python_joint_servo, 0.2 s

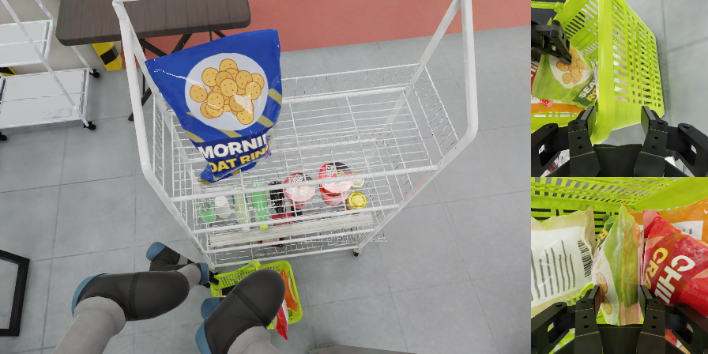R joints -140 37 50 -155 -115 43, 265 14 173, 1 -54 -84, 3 -84 54, 42. L joints -184 48 26 -133 -132 198, 384 191 163, -43 -63 -64, 0 71 -70, 50. Camera 152 1 1651, 42 -7 -91, -15 -99 1
right.servo_j([-2.446, 0.640, 0.879, -2.713, -2.007, 0.746])
right.gripper.move(0.042)
left.servo_j([-3.220, 0.837, 0.452, -2.326, -2.300, 3.450])
left.gripper.move(0.050)

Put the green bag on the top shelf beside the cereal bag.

right.servo_j([-2.441, 0.646, 0.860, -2.683, -2.017, 0.757])
right.gripper.move(0.043)
